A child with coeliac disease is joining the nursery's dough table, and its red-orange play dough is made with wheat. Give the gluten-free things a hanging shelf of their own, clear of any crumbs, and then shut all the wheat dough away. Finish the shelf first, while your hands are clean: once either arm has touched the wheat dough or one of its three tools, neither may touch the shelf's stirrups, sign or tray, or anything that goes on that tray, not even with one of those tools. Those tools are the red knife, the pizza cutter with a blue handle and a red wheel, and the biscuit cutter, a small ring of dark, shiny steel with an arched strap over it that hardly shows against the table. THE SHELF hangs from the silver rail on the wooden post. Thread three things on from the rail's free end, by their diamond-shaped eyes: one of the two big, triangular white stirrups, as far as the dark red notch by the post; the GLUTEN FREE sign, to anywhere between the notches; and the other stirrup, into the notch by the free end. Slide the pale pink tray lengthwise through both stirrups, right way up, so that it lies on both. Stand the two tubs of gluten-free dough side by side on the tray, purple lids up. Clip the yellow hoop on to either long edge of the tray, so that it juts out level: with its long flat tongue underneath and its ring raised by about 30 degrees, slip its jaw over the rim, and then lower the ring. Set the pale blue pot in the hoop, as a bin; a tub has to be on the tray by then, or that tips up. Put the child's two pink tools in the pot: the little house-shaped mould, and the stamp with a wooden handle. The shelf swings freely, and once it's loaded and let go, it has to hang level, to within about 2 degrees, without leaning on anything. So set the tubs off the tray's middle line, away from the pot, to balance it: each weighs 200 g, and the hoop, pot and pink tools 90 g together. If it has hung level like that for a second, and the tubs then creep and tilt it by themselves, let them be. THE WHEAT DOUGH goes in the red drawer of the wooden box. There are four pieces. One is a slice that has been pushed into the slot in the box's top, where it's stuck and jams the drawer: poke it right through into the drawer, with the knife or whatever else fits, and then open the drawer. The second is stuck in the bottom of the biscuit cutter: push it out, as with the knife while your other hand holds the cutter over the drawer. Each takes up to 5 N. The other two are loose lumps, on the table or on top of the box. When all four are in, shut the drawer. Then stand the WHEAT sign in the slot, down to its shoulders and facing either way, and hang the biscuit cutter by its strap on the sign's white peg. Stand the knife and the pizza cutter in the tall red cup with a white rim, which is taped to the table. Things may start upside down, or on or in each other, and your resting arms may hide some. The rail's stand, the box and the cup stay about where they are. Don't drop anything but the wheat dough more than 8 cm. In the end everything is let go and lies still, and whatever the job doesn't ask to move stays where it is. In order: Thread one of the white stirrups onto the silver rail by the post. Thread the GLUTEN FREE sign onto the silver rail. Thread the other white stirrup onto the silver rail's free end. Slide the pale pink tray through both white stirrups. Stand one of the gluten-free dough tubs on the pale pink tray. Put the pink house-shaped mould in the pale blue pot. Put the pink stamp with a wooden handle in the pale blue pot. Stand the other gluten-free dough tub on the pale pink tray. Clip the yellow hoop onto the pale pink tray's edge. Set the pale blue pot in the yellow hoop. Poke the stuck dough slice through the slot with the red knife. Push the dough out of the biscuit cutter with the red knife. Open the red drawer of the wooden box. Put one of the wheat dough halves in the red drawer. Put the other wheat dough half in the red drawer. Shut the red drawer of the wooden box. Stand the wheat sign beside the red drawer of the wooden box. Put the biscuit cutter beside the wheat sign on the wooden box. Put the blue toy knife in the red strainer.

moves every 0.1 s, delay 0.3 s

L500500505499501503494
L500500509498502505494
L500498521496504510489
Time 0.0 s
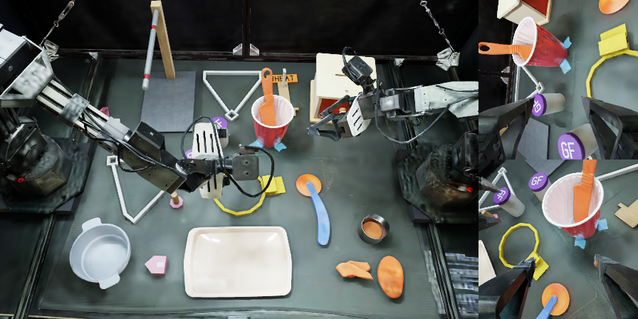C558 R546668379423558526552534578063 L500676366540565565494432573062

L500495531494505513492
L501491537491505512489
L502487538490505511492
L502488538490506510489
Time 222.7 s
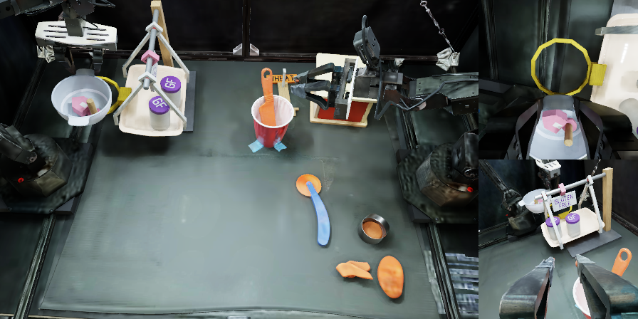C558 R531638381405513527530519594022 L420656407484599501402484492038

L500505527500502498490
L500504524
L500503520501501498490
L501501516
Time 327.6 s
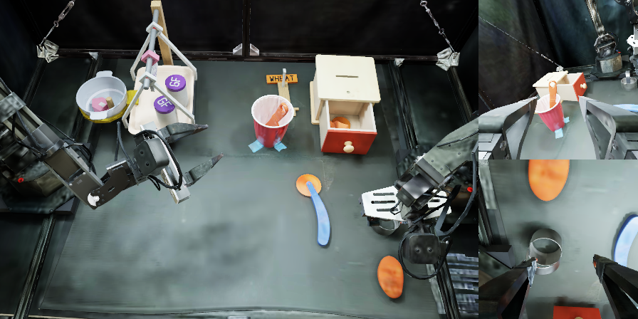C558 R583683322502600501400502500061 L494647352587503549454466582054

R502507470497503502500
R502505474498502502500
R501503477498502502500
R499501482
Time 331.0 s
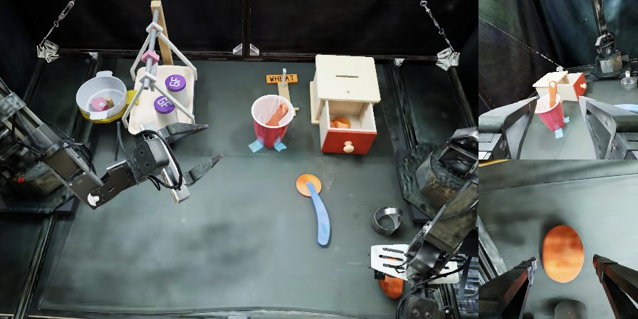C558 R586698301500600495402501519061 L494647352587503549454466582054

R503510506
R503508506
R503506506
R504505506
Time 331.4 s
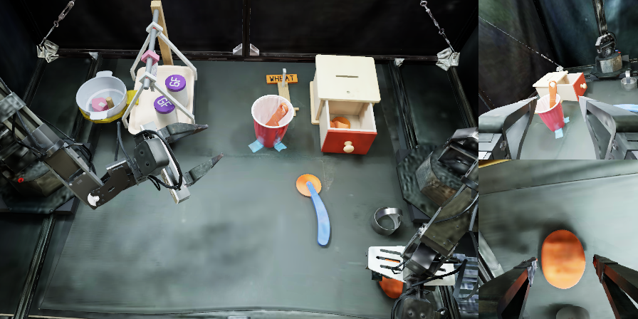C558 R586701301501600495402502521061 L494647352587503549454466582054

R503504507
R503503507
R503503507
R502502504
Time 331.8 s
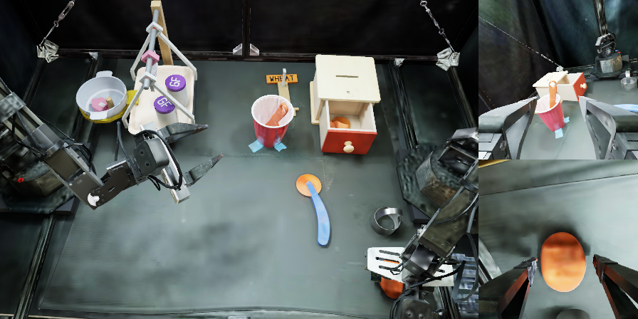C558 R586702301501600495402502521061 L494647352587503549454466582054

R501501503
R501501502
hold
hold
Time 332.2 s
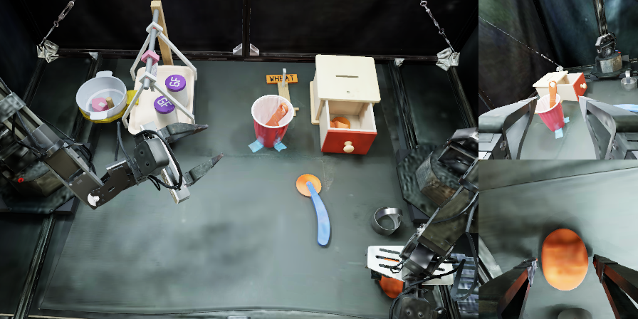C558 R586702302502600496402502521061 L494647352587503549454466582054

hold
hold
R500500500500500501460
R500500500500500501460
R500500499499499500460
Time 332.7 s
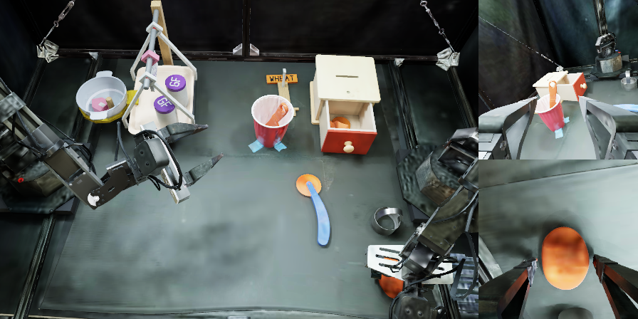C558 R586702303502600496402503522061 L494647352587503549454466582054

R500499500500499500460
R500499500500500500460
hold
hold
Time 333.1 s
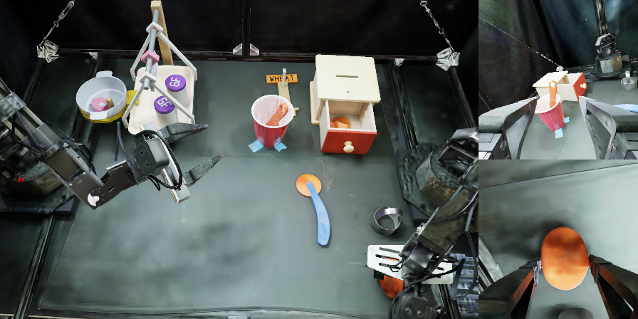C558 R586702303502600496402503522051 L494647352587503549454466582054

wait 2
R499496499
R499492499
R497480503500498501490
R495469505500497501490
R488462518500491502490
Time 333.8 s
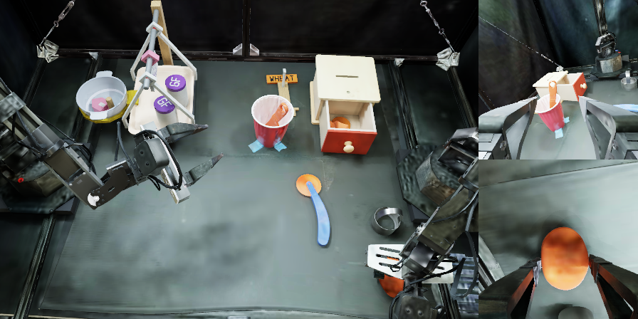C558 R587702304502600497402503522051 L494647352587503549454466582054

R481459530501487502490
R480466536502488503490
R483473535503490503490
R485478533503490503490
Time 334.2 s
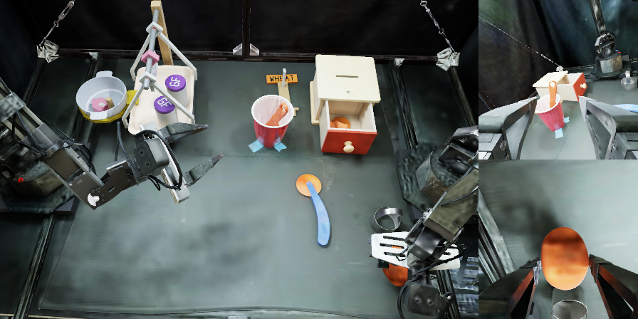C558 R585691310502600499401502510051 L494647352587503549454466582054

R490485523502493502490
R491488526503493501490
R491487531503491502490
R490486537504491502490
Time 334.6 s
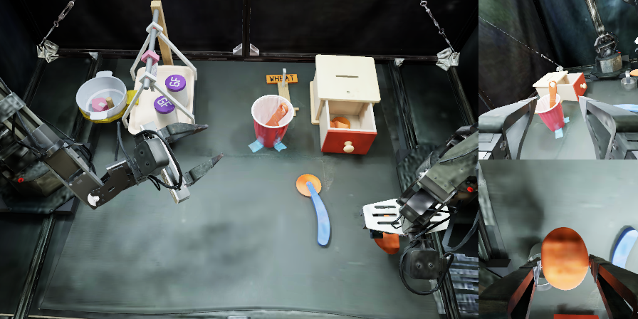C558 R580682323498600502400498496050 L494647352587503549454466582054

R494491528503494501490
R495493528504494501490
R495492533505492501490
R494491539505491502490
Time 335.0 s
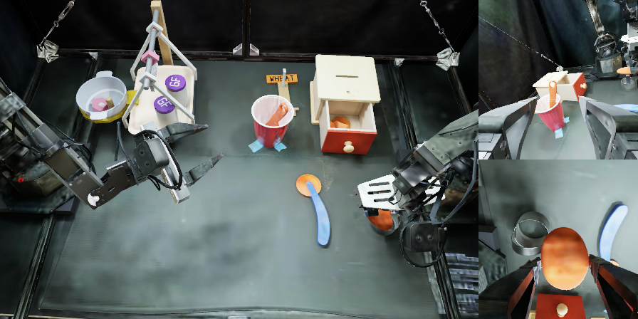C558 R577677334495600505401496485050 L494647352587503549454466582054

R495494530504494501490
R496495530505494501490
R497494533506492501490
R496493539506492502490
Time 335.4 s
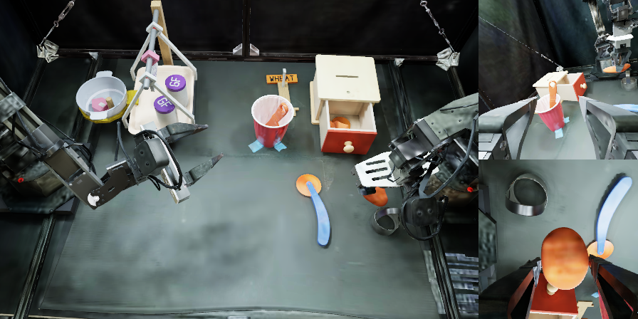C558 R575674344492599508403494476050 L494647352587503549454466582054

R497496529504495501490
R498496529505495501490
R498495533506492501490
R497494539507492501490
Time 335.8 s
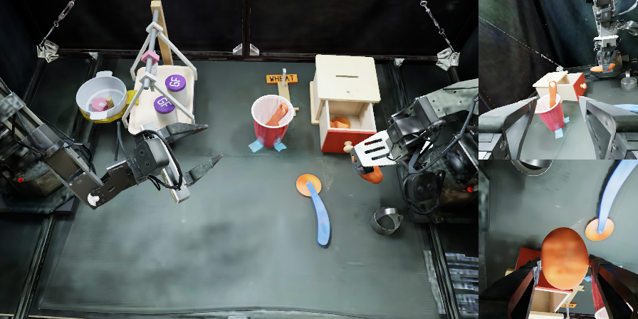C558 R574671356488598513406493466050 L494647352587503549454466582054

R498494542508492501490
R498495541509491502490
R498496538508492502490
R498498537508492501490
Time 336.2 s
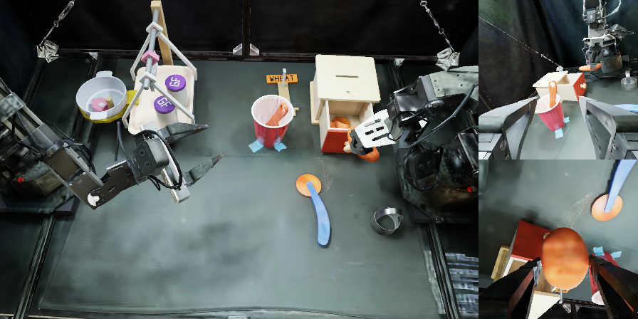C558 R573669368483597519411493454050 L494647352587503549454466582054

R499500535507492501490
R500501531506493501490
R500502522504496500490
R500504517503497500490
